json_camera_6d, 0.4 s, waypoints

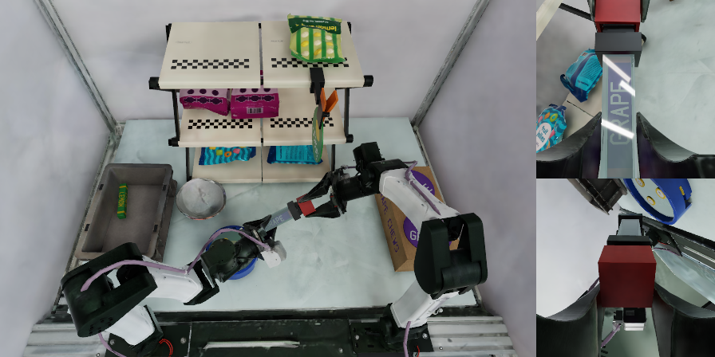R 103 71 851, -86 27 43, 41 87 26, 40. L 8 119 865, 75 -52 41, 46 86 24, 28. Camera 925, 1 -56 -83
{"right": {"position": [0.103, 0.071, 0.851], "rotation": [0.300, -0.400, 0.866, 0.408, 0.875, 0.263], "gripper": 0.040}, "left": {"position": [0.008, 0.119, 0.865], "rotation": [0.473, -0.013, -0.881, 0.462, 0.855, 0.235], "gripper": 0.028}}

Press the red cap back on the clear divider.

{"right": {"position": [0.087, 0.082, 0.855], "rotation": [0.294, -0.403, 0.867, 0.432, 0.865, 0.256], "gripper": 0.000}, "left": {"position": [0.007, 0.119, 0.866], "rotation": [0.478, -0.016, -0.878, 0.462, 0.855, 0.236], "gripper": 0.000}}
